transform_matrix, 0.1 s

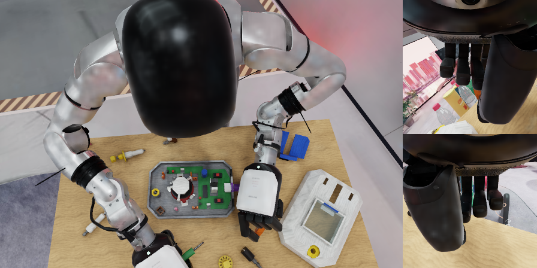R 333 -55 217, -11 21 -97, 88 48 1, 13, tips 4 96 210, -9 156 198, -14 78 131, -32 80 122, -51 87 115. L 282 149 252, 34 5 -94, -71 67 -22, 50, tips -54 -80 191, -71 -183 185, -50 -79 119, -66 -79 108, -83 -84 96. Camera 295 -6 895, -39 5 -92, 13 99 0
right matrix: -0.469 0.877 -0.107 0.333 0.850 0.481 0.214 -0.055 0.240 0.009 -0.971 0.217; gripper: 0.013; thumb: 0.004 0.096 0.210; index: -0.009 0.156 0.198; middle: -0.014 0.078 0.131; ring: -0.032 0.080 0.122; little: -0.051 0.087 0.115
left matrix: -0.616 -0.711 0.340 0.282 -0.743 0.668 0.051 0.149 -0.263 -0.222 -0.939 0.252; gripper: 0.050; thumb: -0.054 -0.080 0.191; index: -0.071 -0.183 0.185; middle: -0.050 -0.079 0.119; ring: -0.066 -0.079 0.108; little: -0.083 -0.084 0.096

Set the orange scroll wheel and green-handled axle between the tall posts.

right matrix: -0.619 0.770 -0.157 0.316 0.742 0.638 0.206 -0.033 0.259 0.011 -0.966 0.221; gripper: 0.000
left matrix: -0.748 -0.571 0.338 0.281 -0.623 0.780 -0.059 0.146 -0.230 -0.254 -0.939 0.269; gripper: 0.027; thumb: -0.054 -0.079 0.191
